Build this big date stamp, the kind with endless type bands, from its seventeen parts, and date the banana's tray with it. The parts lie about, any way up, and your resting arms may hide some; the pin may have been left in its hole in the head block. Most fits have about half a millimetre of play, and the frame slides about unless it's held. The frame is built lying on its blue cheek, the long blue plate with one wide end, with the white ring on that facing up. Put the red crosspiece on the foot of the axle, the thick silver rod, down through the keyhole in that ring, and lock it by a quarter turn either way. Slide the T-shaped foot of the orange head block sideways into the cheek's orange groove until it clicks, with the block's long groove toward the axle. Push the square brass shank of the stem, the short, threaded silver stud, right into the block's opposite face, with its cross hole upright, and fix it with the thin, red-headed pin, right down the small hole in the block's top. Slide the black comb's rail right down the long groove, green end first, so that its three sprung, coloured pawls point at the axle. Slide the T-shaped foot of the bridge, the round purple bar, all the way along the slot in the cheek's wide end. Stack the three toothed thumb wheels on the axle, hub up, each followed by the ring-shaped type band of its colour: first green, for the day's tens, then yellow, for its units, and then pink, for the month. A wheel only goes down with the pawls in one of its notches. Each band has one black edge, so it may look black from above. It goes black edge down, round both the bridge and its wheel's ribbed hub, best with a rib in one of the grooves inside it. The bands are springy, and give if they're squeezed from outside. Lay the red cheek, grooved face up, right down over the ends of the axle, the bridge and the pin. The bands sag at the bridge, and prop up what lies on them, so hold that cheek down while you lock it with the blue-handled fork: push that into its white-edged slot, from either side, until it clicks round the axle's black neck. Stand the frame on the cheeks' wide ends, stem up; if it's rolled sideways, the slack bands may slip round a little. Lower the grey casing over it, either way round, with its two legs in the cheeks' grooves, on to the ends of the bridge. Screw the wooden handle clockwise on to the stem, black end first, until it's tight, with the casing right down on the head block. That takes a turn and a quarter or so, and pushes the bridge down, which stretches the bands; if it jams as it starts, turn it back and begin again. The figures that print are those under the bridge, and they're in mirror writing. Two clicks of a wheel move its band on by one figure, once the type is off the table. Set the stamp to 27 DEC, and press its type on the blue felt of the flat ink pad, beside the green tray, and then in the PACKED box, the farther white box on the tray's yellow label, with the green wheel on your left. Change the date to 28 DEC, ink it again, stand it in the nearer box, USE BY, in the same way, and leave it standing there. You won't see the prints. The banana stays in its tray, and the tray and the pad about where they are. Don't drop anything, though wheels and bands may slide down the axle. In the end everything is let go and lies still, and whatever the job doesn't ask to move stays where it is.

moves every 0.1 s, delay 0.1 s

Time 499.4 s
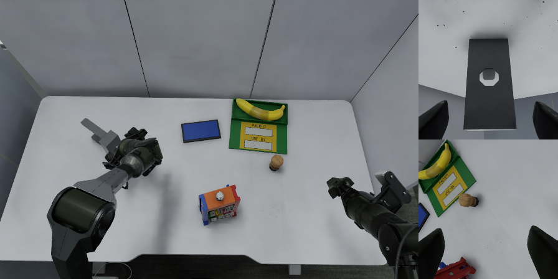C562 R583672306499579561567546441074 L430713358442571539443499418077

L488517510
L490514509
L491512508
L491512508502500498500
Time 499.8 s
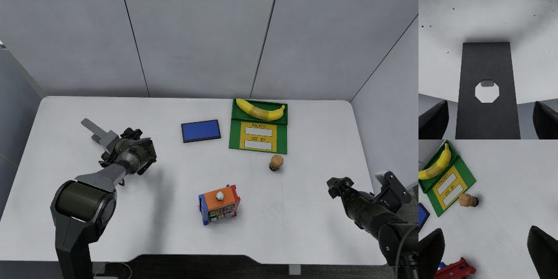C562 R583672306499579561567546441074 L426718361442571539443498418077

L492510507
L493509506
L495507504
L495507504
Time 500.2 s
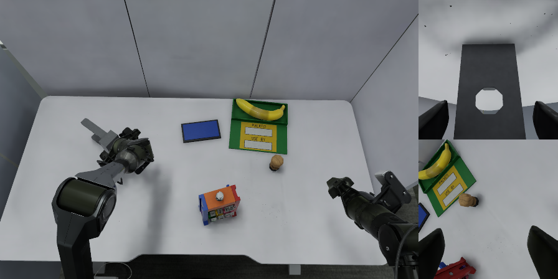C562 R583672306499579561567546441074 L423721363442571540443499418077

L495507505
L495507505
L496506504
L497504503
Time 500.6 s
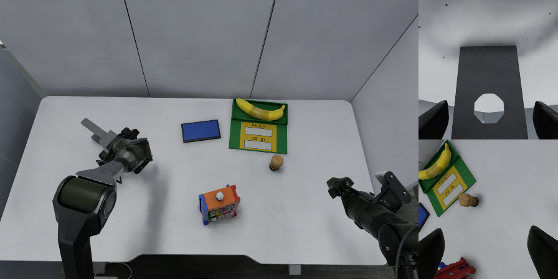C562 R583672306499579561567546441074 L422723364442571540443499418077

L498503502501499498460
L499502502501499498460
L499502502501499498460
L499502501501499498460
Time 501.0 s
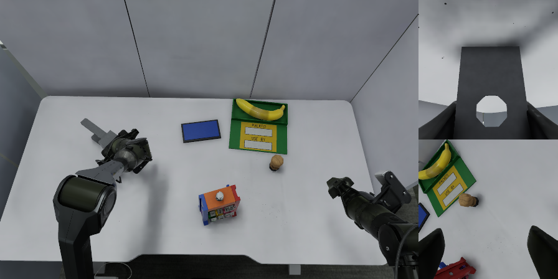C562 R583672306499579561567546441074 L422723364442571540443499418053

L499502501501499498460
L500502501501499498460
hold
hold
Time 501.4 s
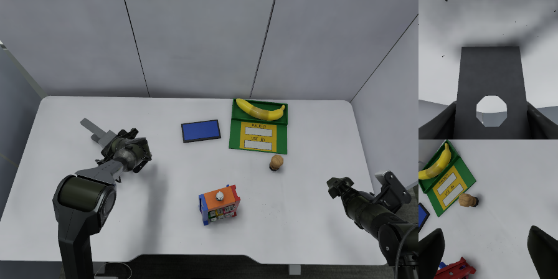C562 R583672306499579561567546441074 L422723364442571540443500418053

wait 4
L500498499
L500496499
L501486499
L502475499
L512462500504497494490
